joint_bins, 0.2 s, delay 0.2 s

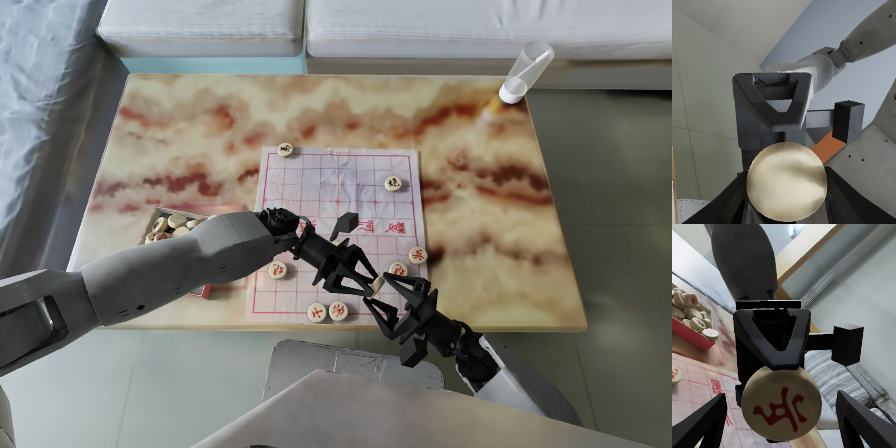R joints 24 -39 34 113 37 35 -7, 280 4 216, 40 90 15, 55 -37 74, 68. L joints 19 50 -63 -101 60 15 68, 286 19 218, -43 -90 6, -66 35 67, 45. Torso joints -485. Base. Head 8 68. Camera 154 66 822, 37 5 -93, 15 -99 0

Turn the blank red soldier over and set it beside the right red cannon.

126 127 133 128 128 126 125 160 128 128 128 128 128 128 128 112 128 128 128 128 128 128
